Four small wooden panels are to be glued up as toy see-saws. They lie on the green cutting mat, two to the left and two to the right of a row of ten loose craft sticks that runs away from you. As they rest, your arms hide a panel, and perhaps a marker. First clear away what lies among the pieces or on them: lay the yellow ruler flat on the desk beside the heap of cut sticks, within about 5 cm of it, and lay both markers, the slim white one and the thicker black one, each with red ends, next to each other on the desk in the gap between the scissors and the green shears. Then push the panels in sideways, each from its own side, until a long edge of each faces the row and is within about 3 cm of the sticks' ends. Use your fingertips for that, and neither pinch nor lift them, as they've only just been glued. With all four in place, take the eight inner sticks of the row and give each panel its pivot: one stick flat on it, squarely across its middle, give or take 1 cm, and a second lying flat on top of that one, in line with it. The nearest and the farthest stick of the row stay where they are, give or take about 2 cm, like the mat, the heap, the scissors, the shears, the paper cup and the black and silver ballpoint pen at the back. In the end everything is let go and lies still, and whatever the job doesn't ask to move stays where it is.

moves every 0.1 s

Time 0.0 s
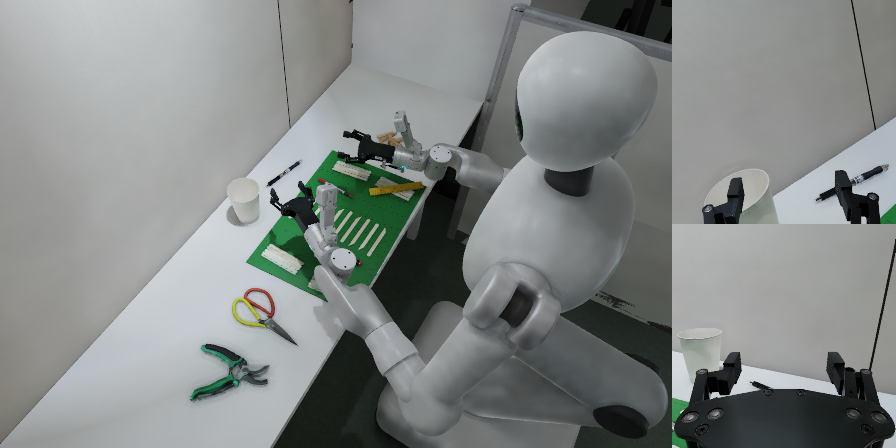C553 R502741498402492520480505402071e644753464 L468738457448492585582522552071e544750333

R503505498500499495475 L502501494495497492472
R506509497500497491475 L504502488490495484473
R510512496499495487483 L508497482486493479482
R512515495499495484500 L509498478483491476500
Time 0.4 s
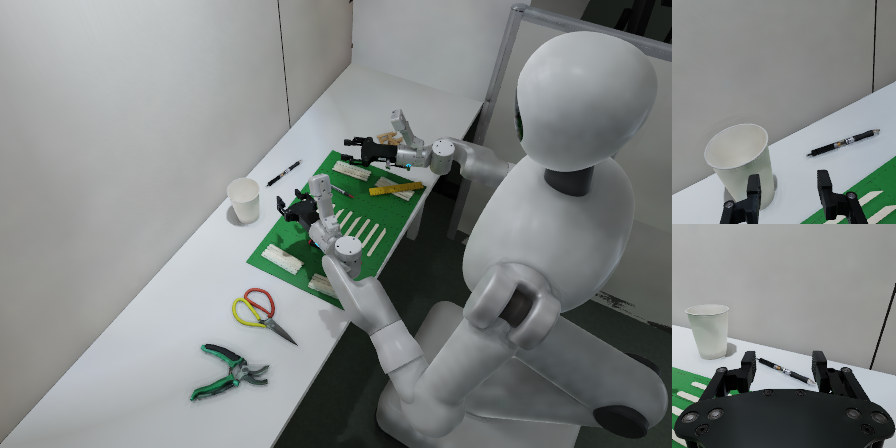C553 R504745497401504516485506401047e646752467 L469741453443517580582512556045e545750332

R512514494500495484500 L512496480484491476500
R512515494500495484500 L511496481484491477500
R512514495500495484500 L511499483485491479500
R511513495500494484500 L511500486487491481500
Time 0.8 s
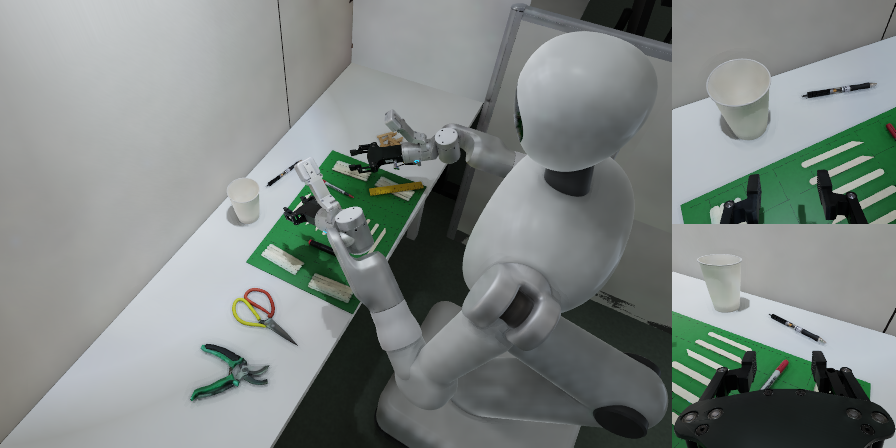C553 R510754494405532507495508400046e649748474 L474741445446553566576497565045e541750344

R511513496500494484500 L514513480481490481500e447469498
R511513495500495484500 L519521476477489479500e415431473
R511513494500495484500 L523528474476488479500e399397461
R510513494499494485500 L523538464472485479500e401378464
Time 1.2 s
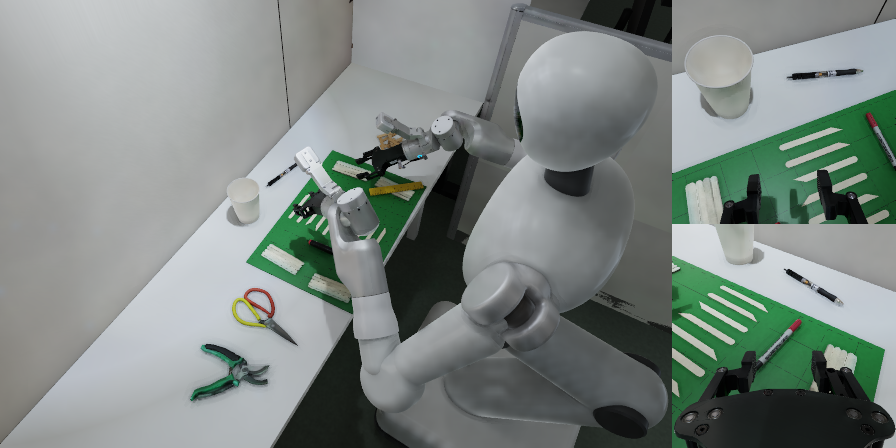C553 R515760492416554500504507400046e647744482 L481741449453565560573490567045e523736341

R510514495499494484500 L520552453471481480500e420381475
R511516496500495483500 L513557446472477484500e443396488
R511514496500495484500 L507550454479478491500e467425501
R511515495500494484500 L509538474488484498500e483455513
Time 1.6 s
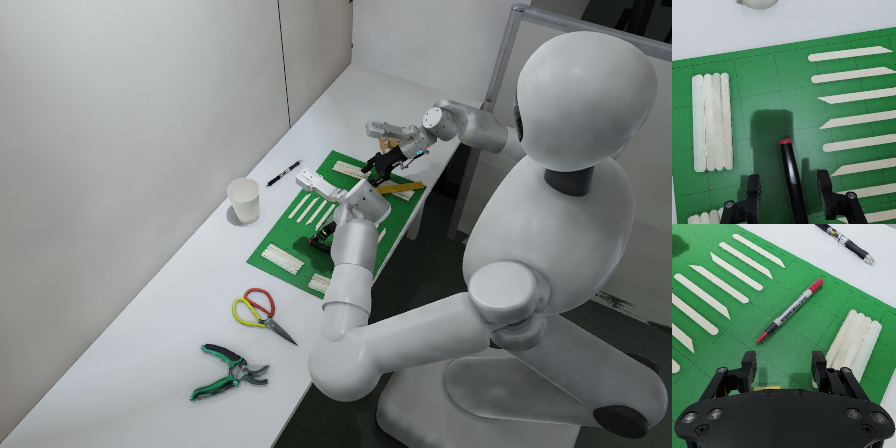C553 R520767489431572493514504401046e642739490 L489760436457585530554497584045e504707338

R510514496500495485500 L515530491494491500500
R509513497500496486500 L519528497497493500500
R507510498499496489500e491468530 L515523499498494499500
R506508503501497491500 L511517499499496500500
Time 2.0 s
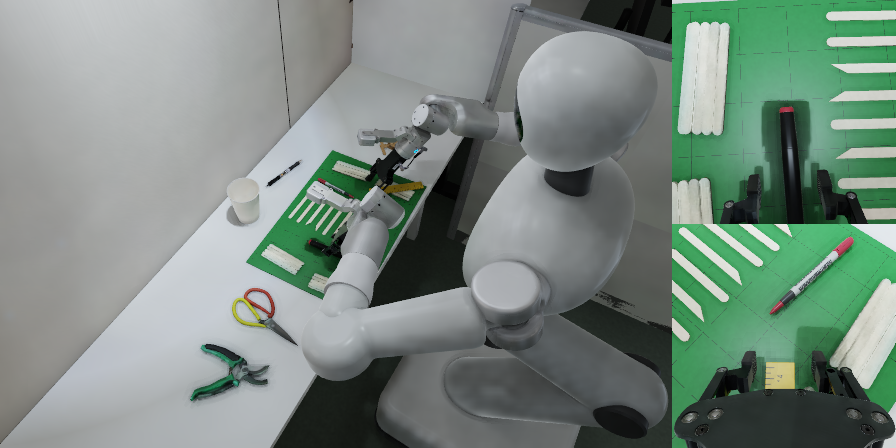C553 R524772487446583488520499402046e637730499 L496770435455587522544500590045e503702344

R503504502501499496500 L504508499
R501501502 L502503499
hold
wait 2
R500503500 L501503500
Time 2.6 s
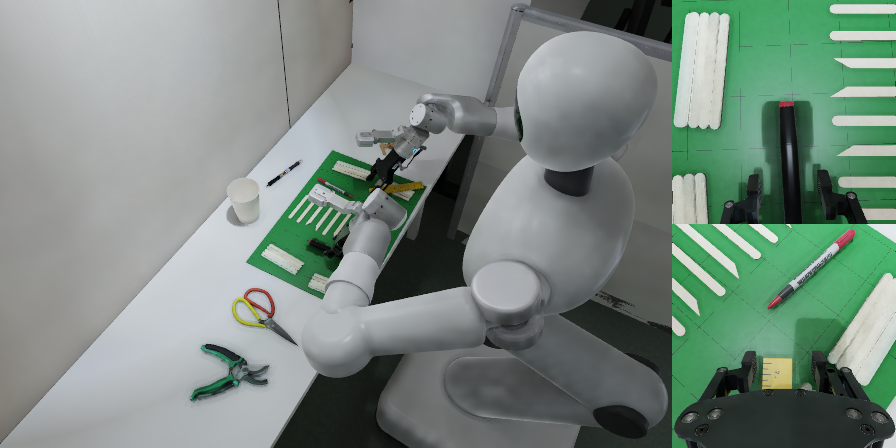C553 R524773488448585489521500402046e636727502 L496771435455587521543500590045e503702345

R500506500 L502505500
R501508501500501499500 L503508499
R501508501 L502509499e498490504
R500508500500501500500e502494504 L502509499e497487506
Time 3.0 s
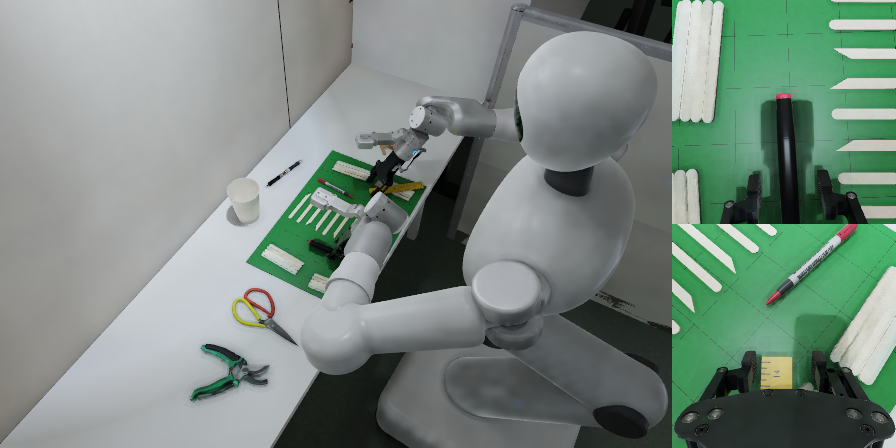C553 R524775488448585489520499402046e636728501 L498774435455587522543500590045e502701346

R500508501e502492506 L499506500
R501505503501501499500 L501505500
R500505501 L500505500
R499506500 L500507500e499494503
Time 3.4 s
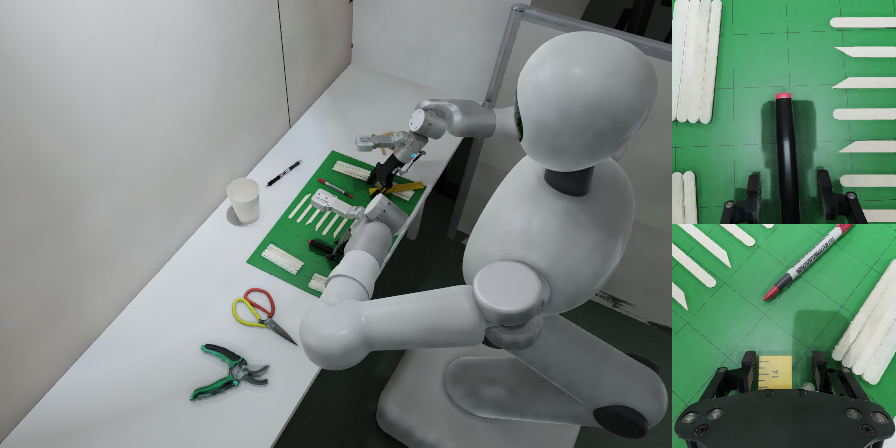C553 R524778488448585490519500402046e637726503 L498776435455587522544500590045e502700347

R500506500e501491506 L500507499e498492504
R501506499e501489507 L499505499
R503509501 L499505500
R500500500500500500500 L500500500
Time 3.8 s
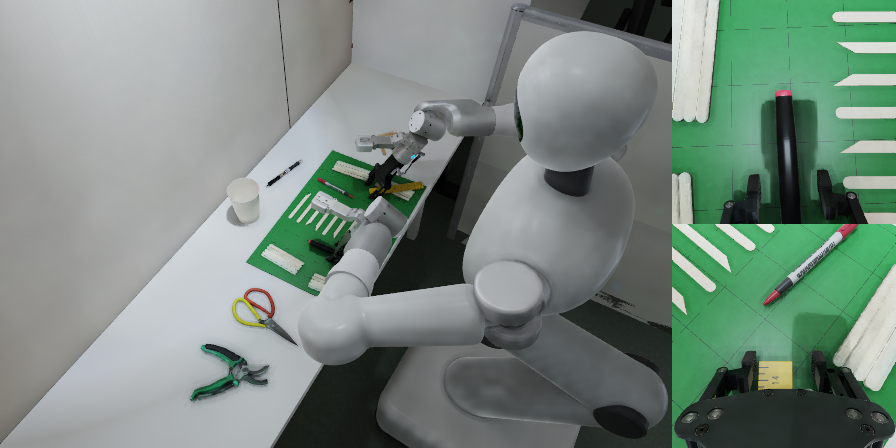C553 R523778488447584490519500402046e637724504 L498778435455586522544500590045e502698348

R500500500 L500500500
hold
hold
hold
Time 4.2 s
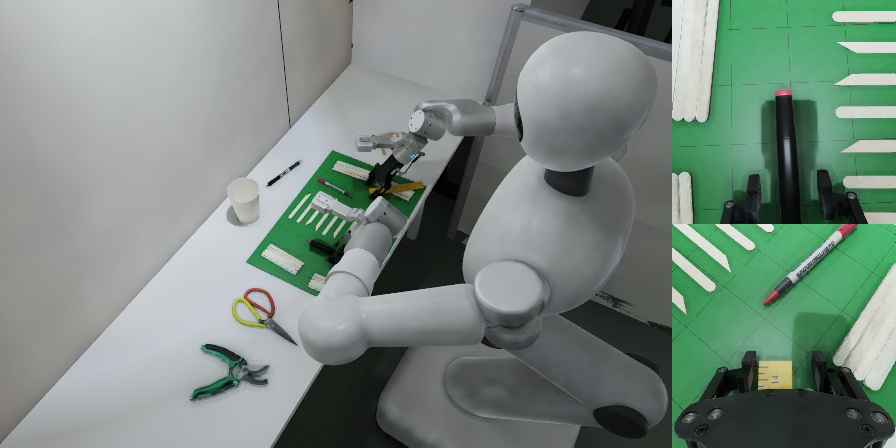C553 R523778488447584490519500402046e637723504 L498778435455586521544501590045e502698348

R500501500500500500469 L500501500500500500460
R500501500500500500469 L500502500500500500460
R500501499500500500479 L500502500500500500468
R500500499500500500489e500491505 L500502500500500500485
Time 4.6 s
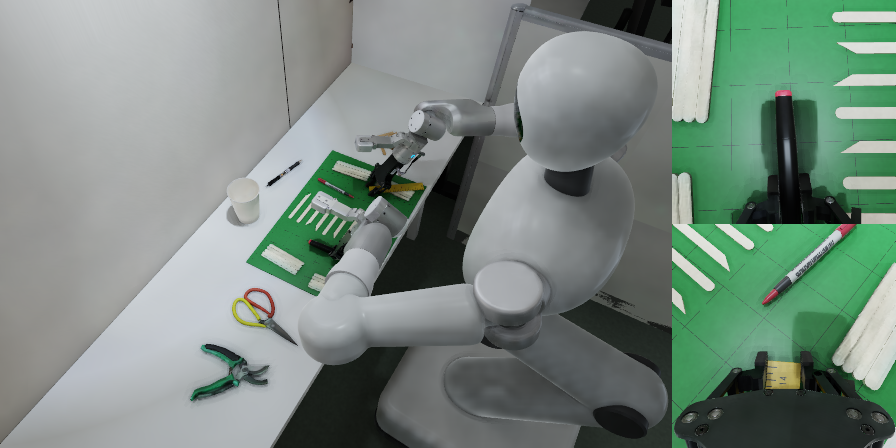C553 R523778488447584490519500402027e637723504 L498778435455586522544500590015e502698348

R500500500500500500489e500489507 L500502500500500500485e499493503
R501501501501500500489 L500503499500500500485e499492504
R501491501 L500492498
R500482501 L501481498
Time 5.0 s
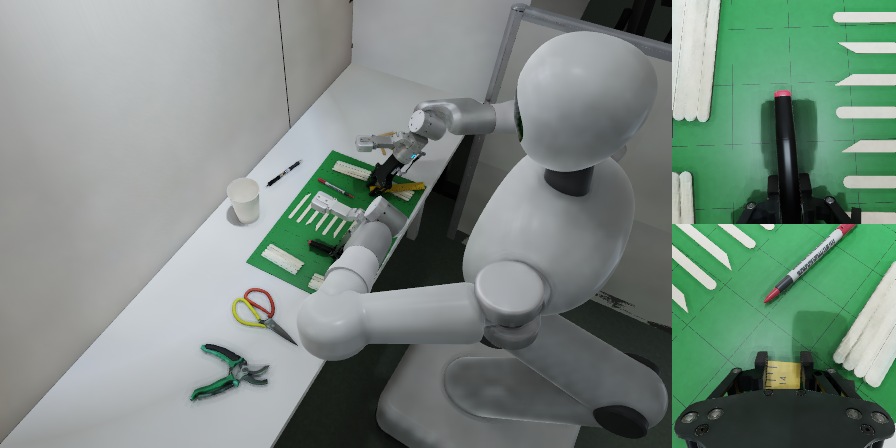C553 R524777488448585490519500402027e636721506 L498777434455587521543501590015e501695347

R496477510500504501490e497486508 L489476486
R493477521500508501490e496485508 L477478473
R491481532501512500490 L465483455500498500490
R490484537501515500490 L461485448
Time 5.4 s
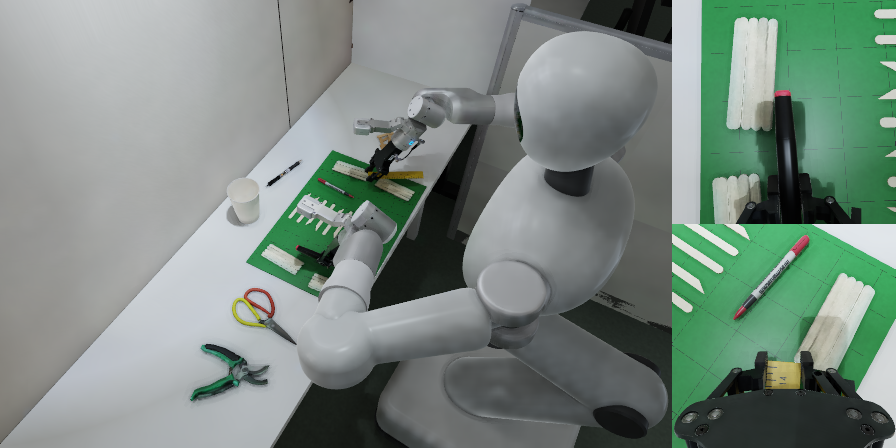C553 R521769497447585497506501400027e635719507 L488769422455587521543500590015e502690333

R488488536500516501490 L458490443
R489492535499516501490e490493504 L458492443500498501490
R490496535499516500490e489488506 L458496443
R490496541501517500490 L458498443500497500490
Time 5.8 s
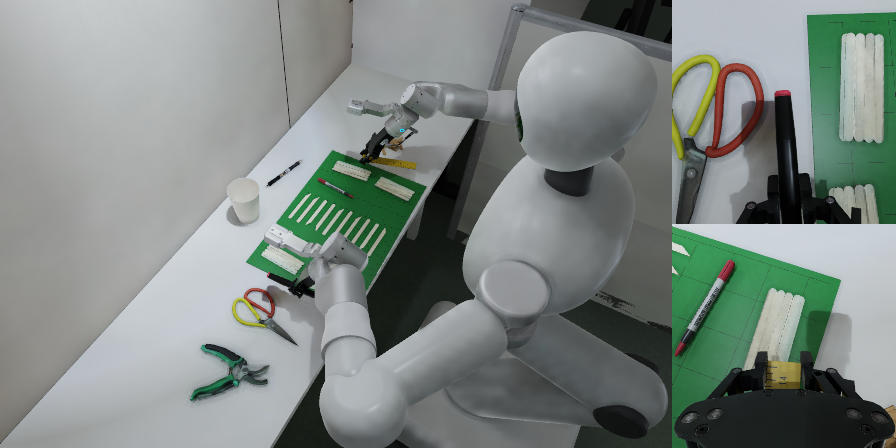C553 R518767512448585509483500402027e630719507 L472767399455587521542500591015e511686310

R489500538500516500490 L457502442500497500490e527503458
R489502537500516500490 L457504443e526504465
R489504536500516500490e485489504 L461509445499497500490
R490507532500515501490e486486506 L463511448499497500490
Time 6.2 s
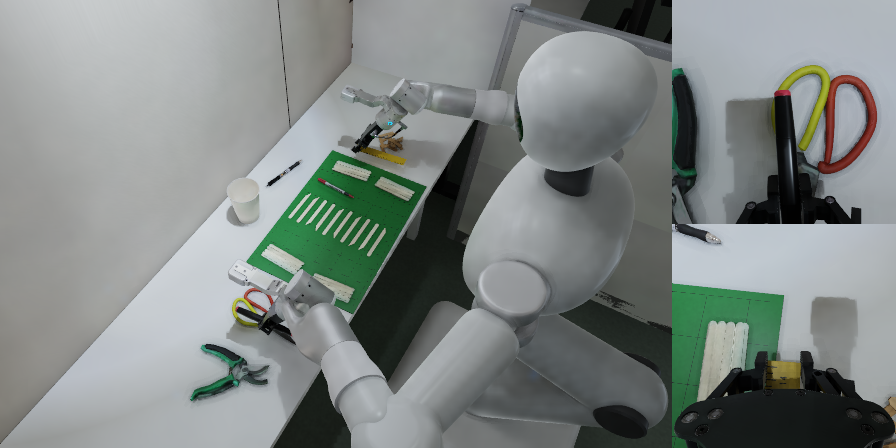C553 R513769524450585518464499407027e624720506 L457769380454586520541500591015e520686297

R495509528502511500490 L472512461
R496511519500508499490 L479513469
R497514510500504500490 L491517485
R499517506 L497521493
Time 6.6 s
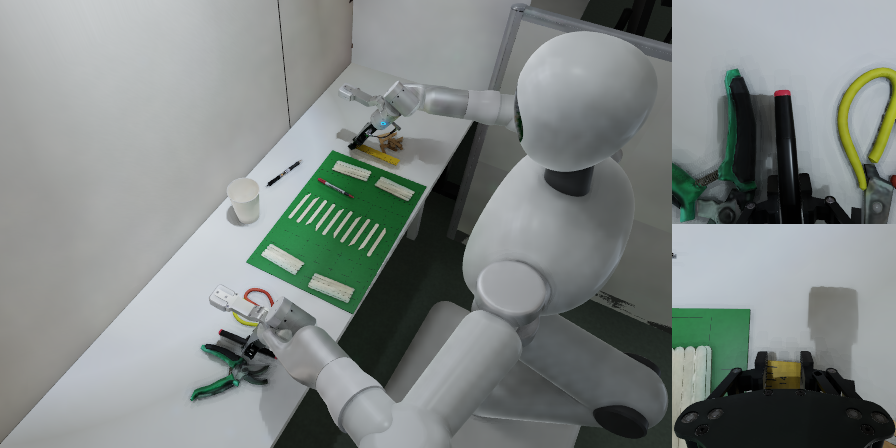C553 R511774532453585525454500411027e621719506 L448774368453586519539501592015e523686295

R501515502e500494503 L501517499
R501509501e499492504 L501511499
R501501504 L500505500
R502499504 L500502500
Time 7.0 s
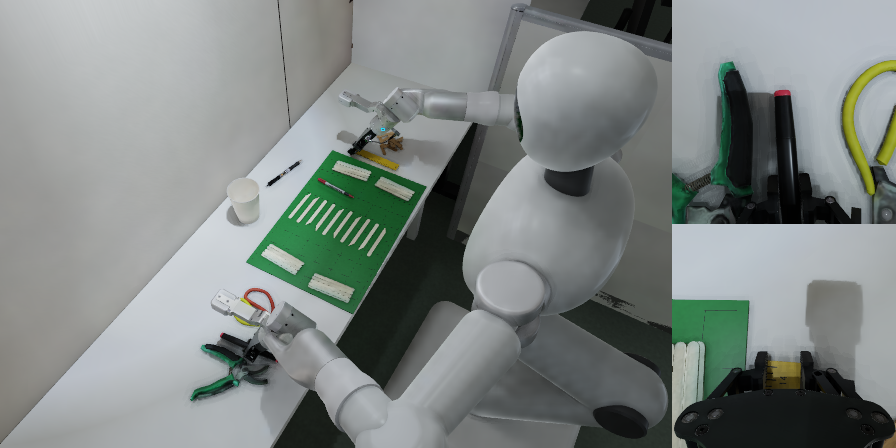C553 R511779532452584524454500411027e621718506 L448778368454586519539501592015e521687296

R502499504 L501502499
R502499504 L502502499
R502499504 L502502499
R502499504 L501501499
R502499503
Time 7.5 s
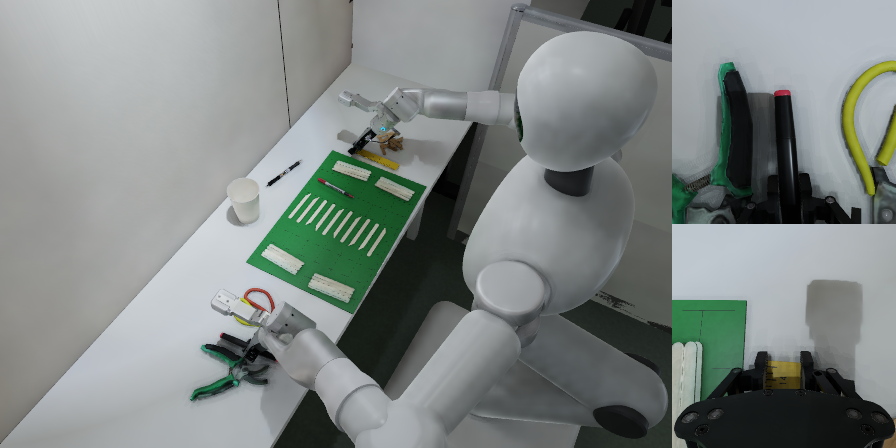C553 R512779532453585525454500411027e621718507 L448778368453586519539501592015e521687296

R501499502
hold
hold
hold
R499501500
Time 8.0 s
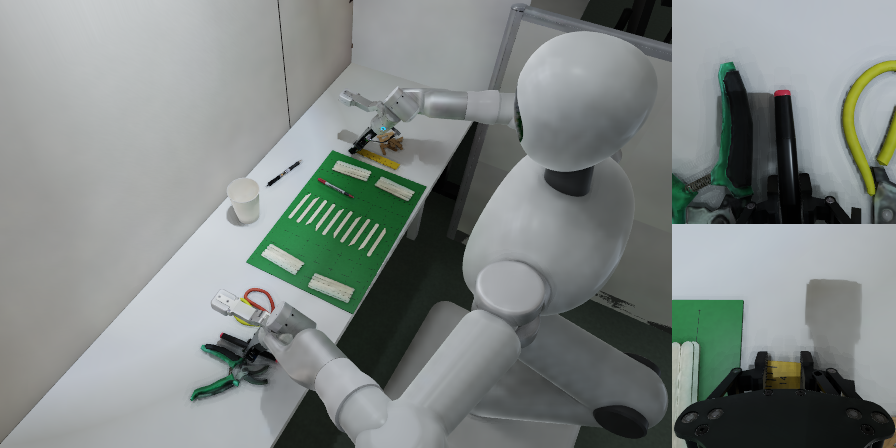C553 R512779533453585525453500412027e621717507 L448779368453586519539501592015e521687296

R499502500
R500500500
R500500500
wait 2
R500500499500500500514 L501501500500499500514
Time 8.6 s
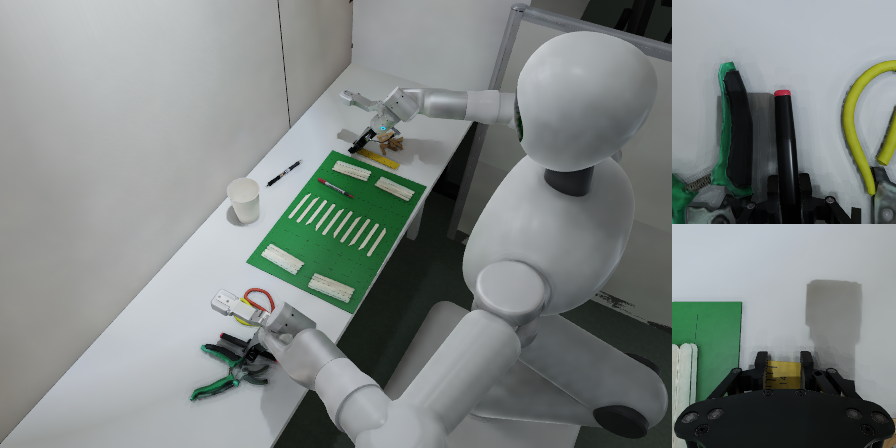C553 R512779533453584525453500412028e621717507 L448779367453586519539501592016e521687296

R500500500500500500510 L501500500500499500507
R500499500500500500507 L501500500500500500505
L499499500
R500487499 L499486500
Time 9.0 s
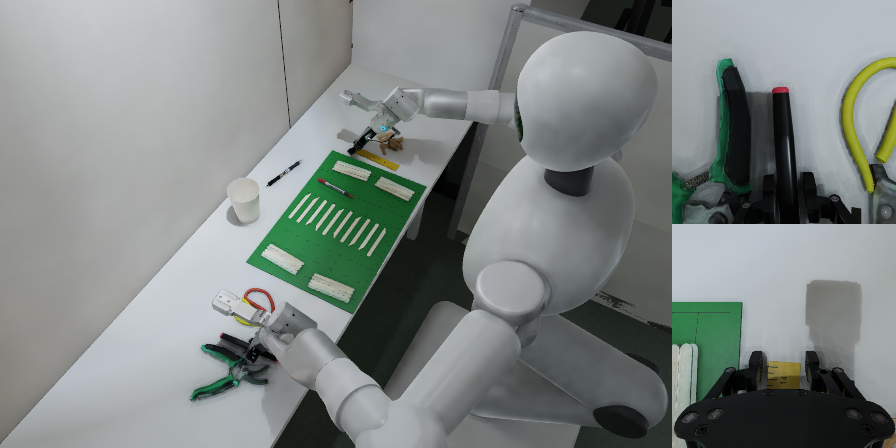C553 R512778533453585525453500412036e621717507 L450779367454587518539501592022e521687296

R500474500 L499473500
R497470501e501486507 L502470520502501502512
R498476501e501486507 L509476537503503502512
R499487501 L518483555503506502508
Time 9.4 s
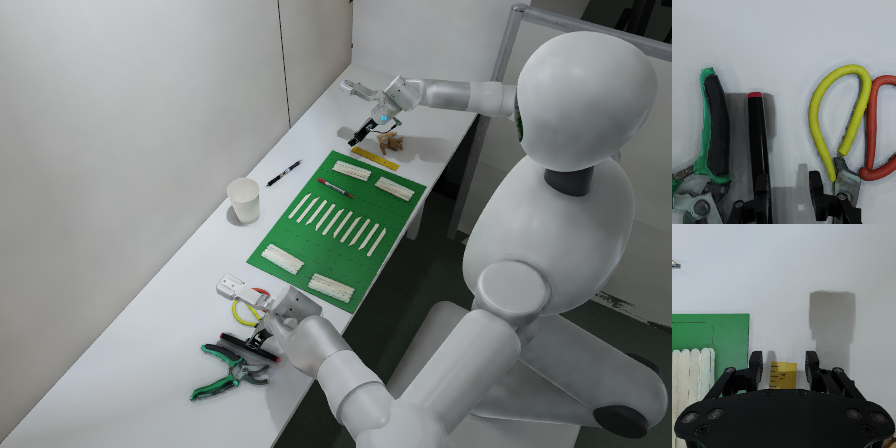C553 R512770533453585525453500412036e622713509 L452772372455587519540501591032e521686296

R499495500 L521484563503506503500
L524487568504507502500
L524489567504507502500
Re500492503 L524490566503506503500e479512535
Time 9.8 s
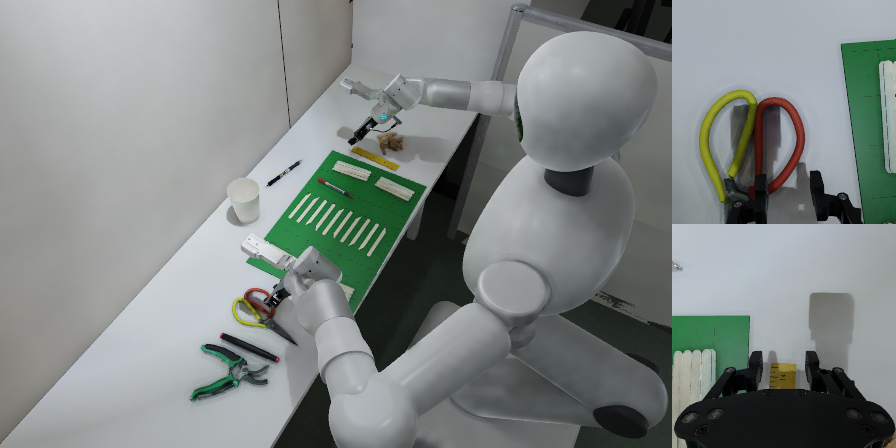C553 R512769533453585525453500412036e622713509 L461768397454585526548499588033e513687307

Re501491504 L526492566503506502500e480515539
R499498501 L527495566504506501500
L525496565504506502500
L525496565504506502500
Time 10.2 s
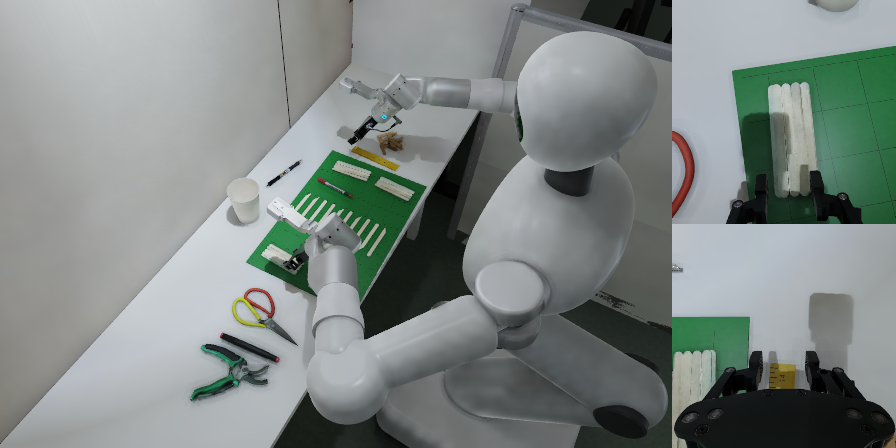C553 R512768533453584525453500412036e622711510 L472767426455583533556497583033e504693326

L525497565503506502500
L525498565503506502500
L526499565503506501500e498516552
Re501492503 L525500565503506502500e503517552
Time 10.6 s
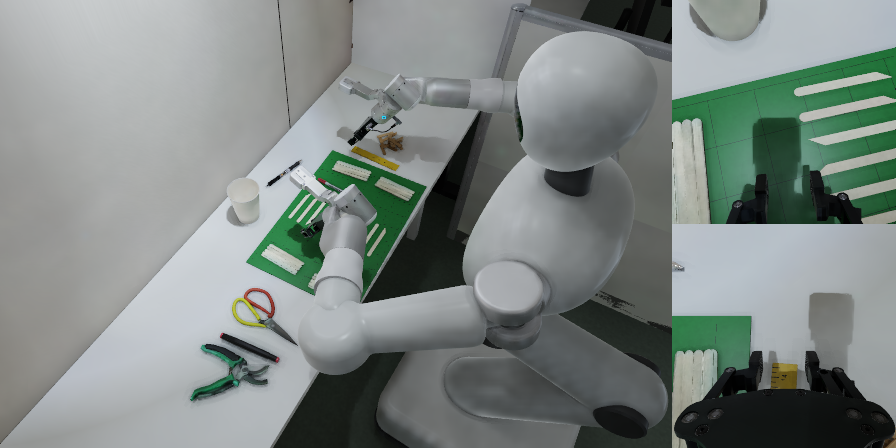C553 R512769533453585525453500412036e622711510 L481767448456581538562497578033e502697344

Re501491503 L526502565504506501500
R501499502 L526503564504505501500
L525504564503505502500
L524506561503505502500
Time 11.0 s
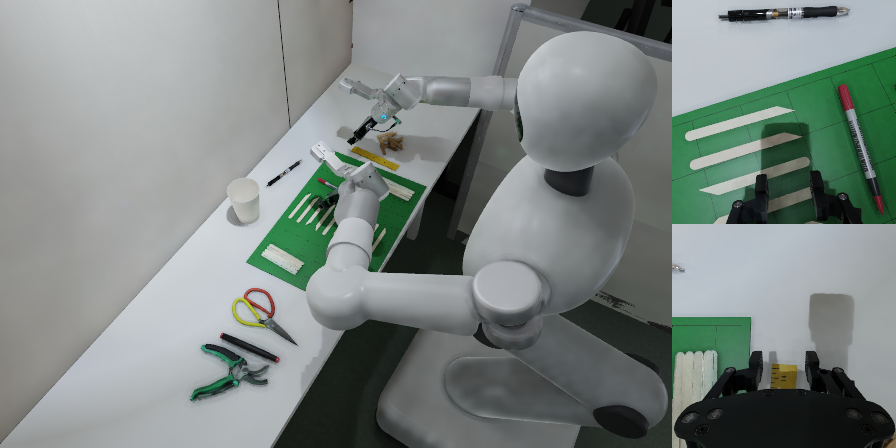C553 R511768533453584525453500412036e622709511 L491770473458579545568495573033e505702366

L523507556503505501500
L517508542502504501500
L512508531501503501500e517512524
L505504515e510509511
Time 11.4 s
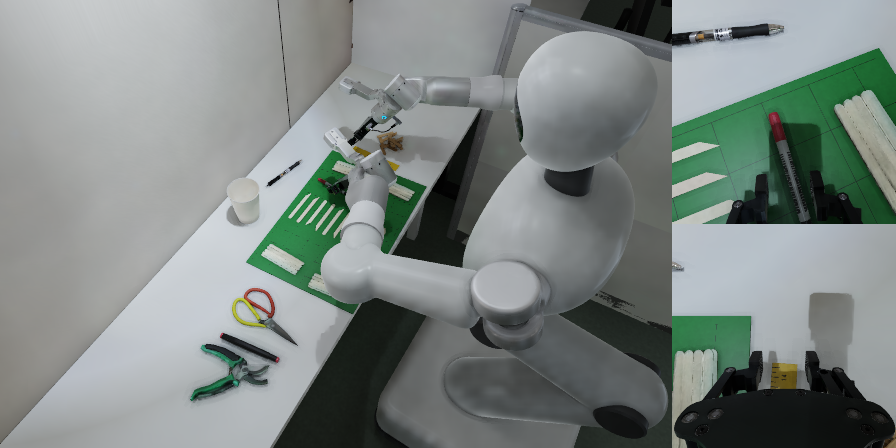C553 R512769533453585525453500412036e622709511 L498774491459577549573496568033e513706381

L503500506
L499496503
L499496503
L500496503
L500496503
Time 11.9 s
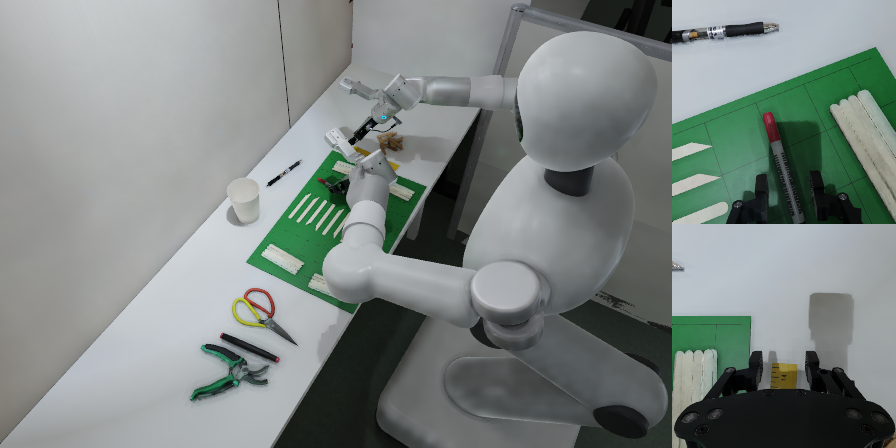C553 R512768533453585525453500412036e622709511 L499775492459577549573495568033e513707382

L500496502
L500497501
hold
hold
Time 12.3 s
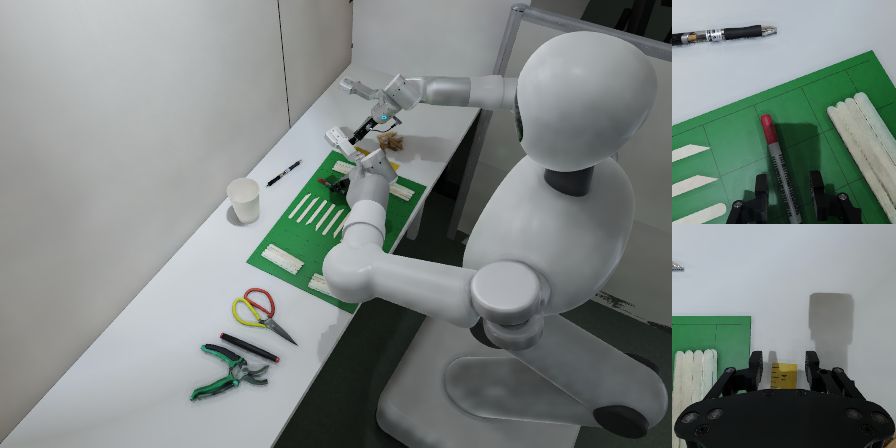C553 R512768533453585525453500412036e622709511 L499774492459577549573495568033e513707382

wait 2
L499503500
L499506500
L499509499
L501508499
L501508499
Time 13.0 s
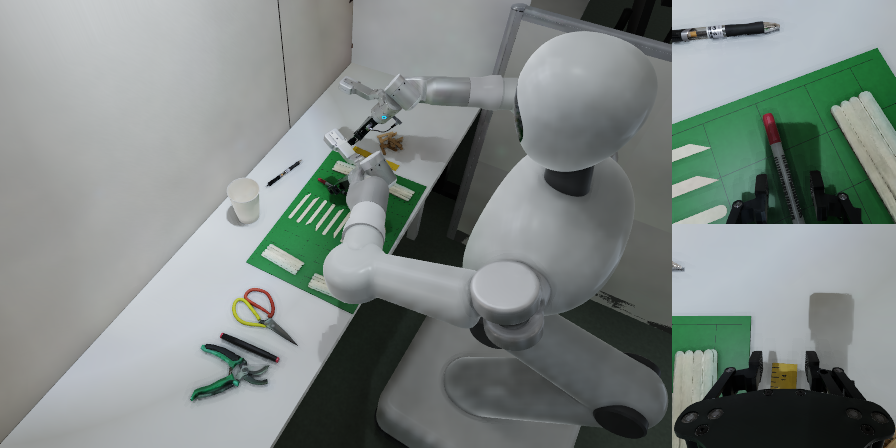C553 R512768533453585525453500412036e622709511 L498776492459577549573494568033e514708382

L501508500
L500509500
L500507500
L501507499
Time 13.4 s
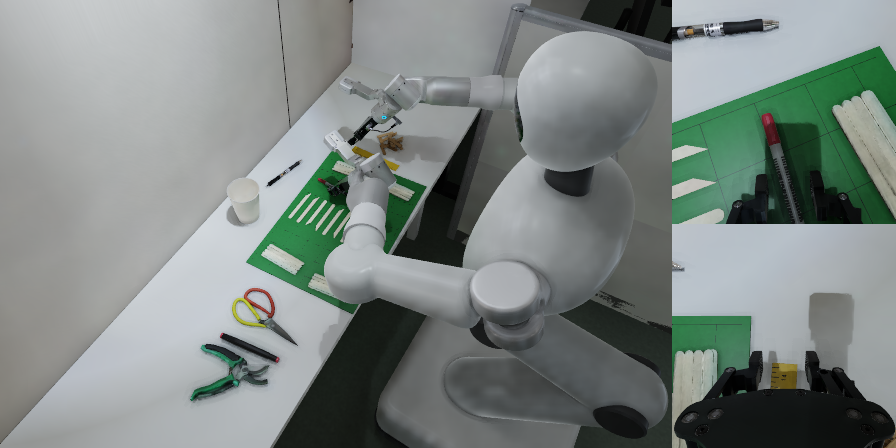C553 R512768533453585525453500412036e622709511 L498777493459577550573494568033e514708382

L501509498
L502509498
L500500500500500500500
hold
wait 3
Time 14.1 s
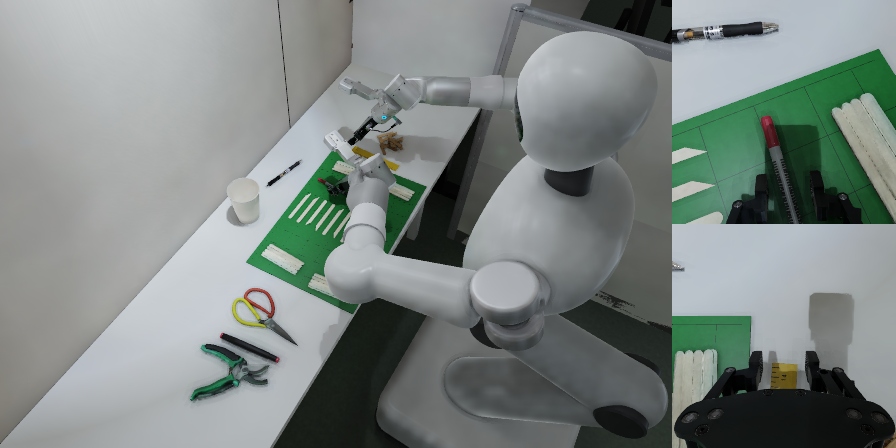C553 R512768533453585525453500412036e622709511 L498777493459576550573494568033e514709383

L500502500500500500467
L500503500500500500467
L500502500500500500478
L500502500500500500491
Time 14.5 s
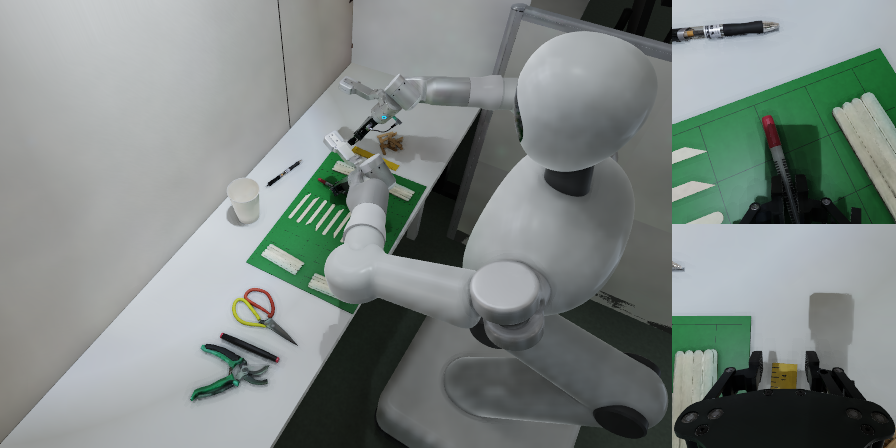C553 R512768533453585525453500412036e622709511 L498778493459576550573494568010e514708382

L500502500500500500491
L500503500500500500491
L500492500
L501481500
L494477486500499500491
L487479471500497501491
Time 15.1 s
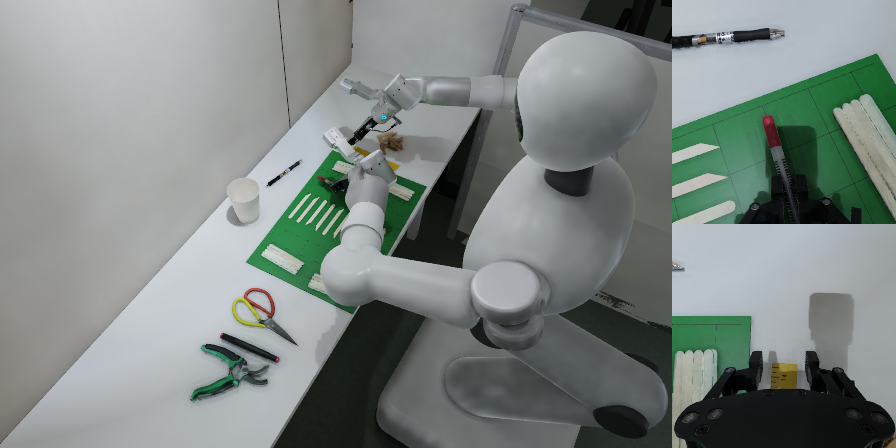C553 R512768533453585525453500412036e622709511 L498773491459576550572494569010e512707380

L479484453499495501491e481501458
L478485447499495501491e482501451
L476490442499494501491
L478491442499494501491
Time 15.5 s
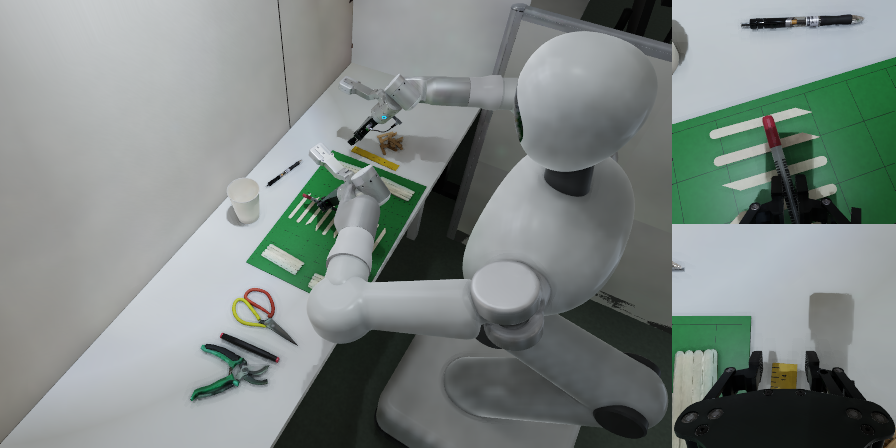C553 R512768533453585525453500412036e622709511 L488767467453576544566498575010e505706359

L478493442499494500491
L477494442499494501491
L476495441499494501491
L476496441498494501491
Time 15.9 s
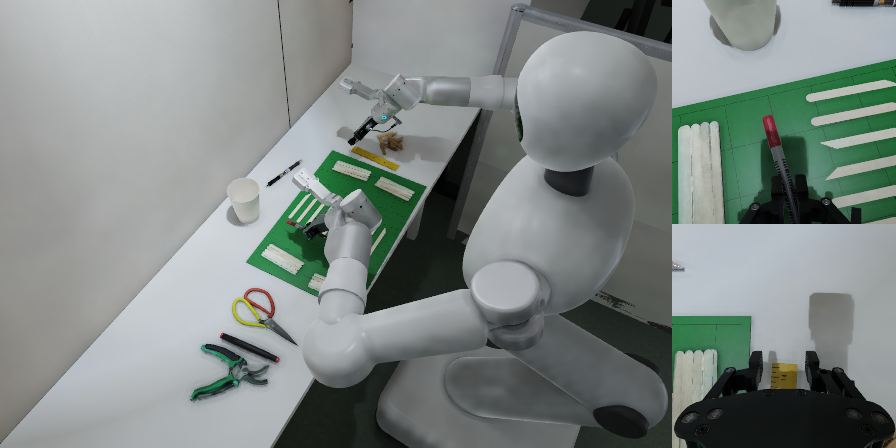C553 R512768533453585525453500412036e622709511 L479765442449577538559500580010e503702339

L476498441498494501491
L477499442499495501491
L477501441498495501491
L477502440498494501491
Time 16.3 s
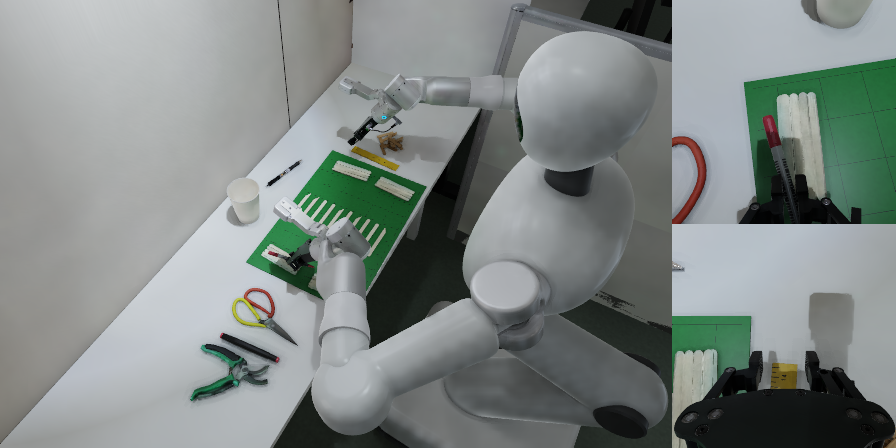C553 R512768533453585525453500412036e622709511 L469765419445577532553502585010e508698319

L477503441498494501491
L477505440498494501491
L477506440498494501491
L477508439498494501491
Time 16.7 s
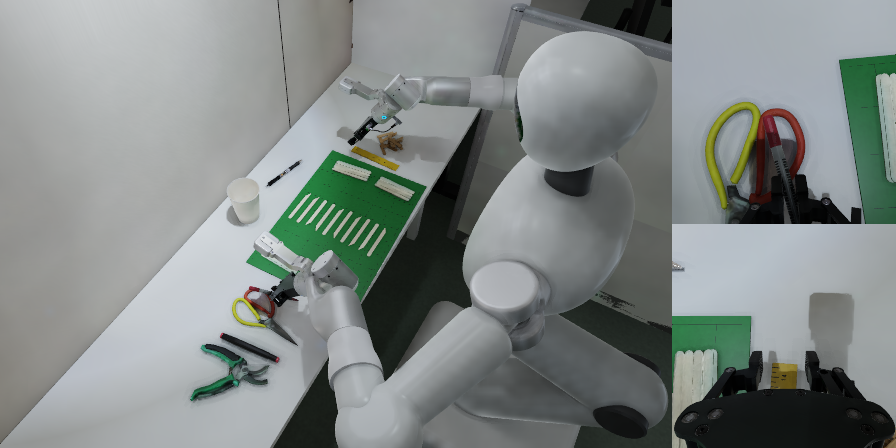C553 R512768533453585525453500412036e622709511 L460767395441577526546505589010e516694303

L478509443498494501491
L479511446498494501491
L484512459498496501491
L489512469499497501491
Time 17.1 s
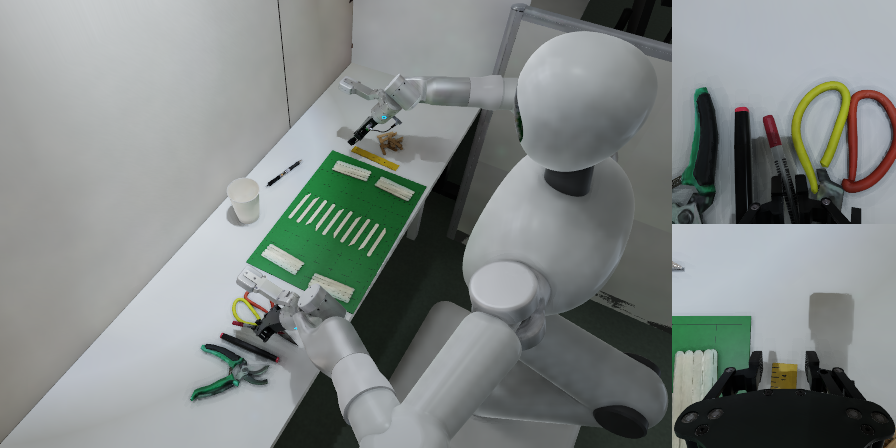C553 R512768533453585525453500412036e622709511 L453771376439576521540507591010e523691295

L495516485
L498521493
L500517500
L500511500
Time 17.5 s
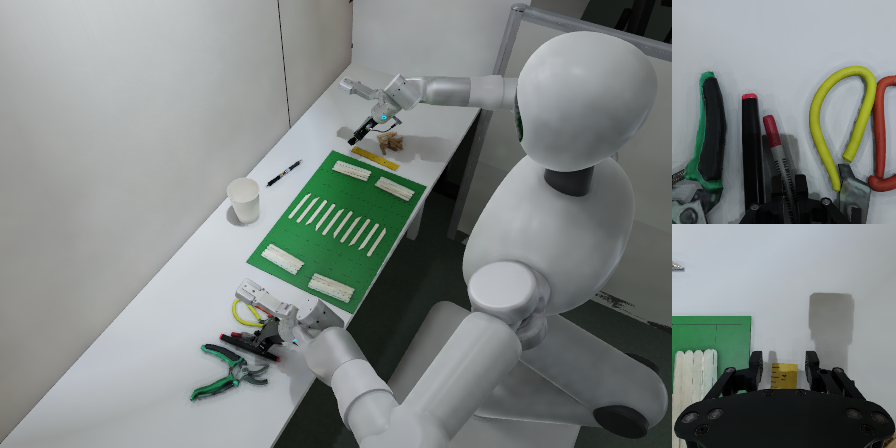C553 R512768533453585525453500412036e622709511 L452777373438576520539508592010e523691295

L500504500
L500502500
hold
hold
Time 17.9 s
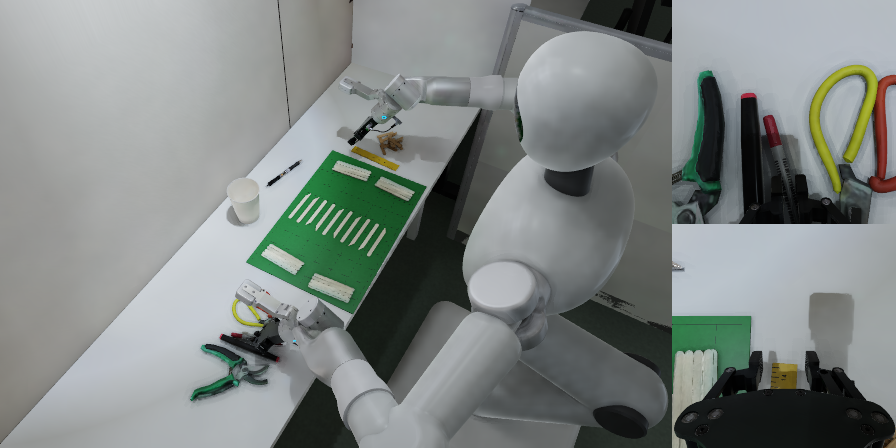C553 R512768533453585525453500412036e622708511 L452778373438576520539508592010e523691295

R501501499501495498514 L500500501499506500491
R501502497501491496514 L499500501499512500491
R502502498502487494509 L498500499500511500491
R502502497502484493500 L497500497500508500491
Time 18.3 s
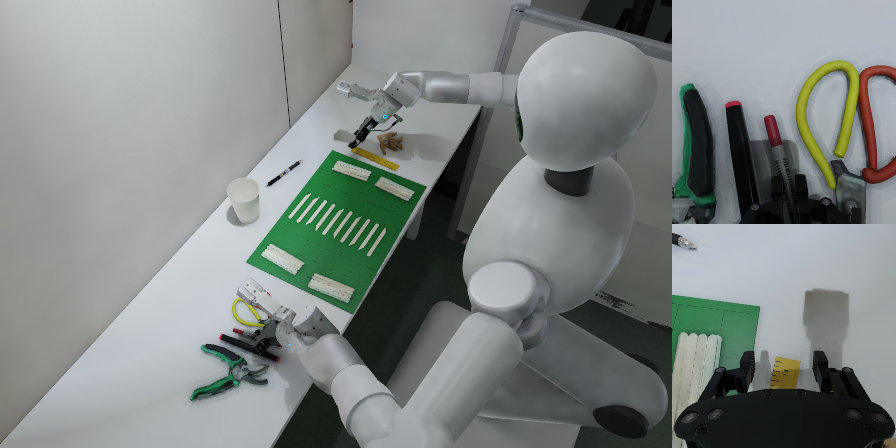C553 R512769531455587519468504405049e620706511 L452778374442576528552507585010e524690293

R502502497502484493500 L498500498499504500514
R501502497502484493500e491477504 L499500498499501500507
R501502496502483493500e489474504
R502501498503483493500 L499498500
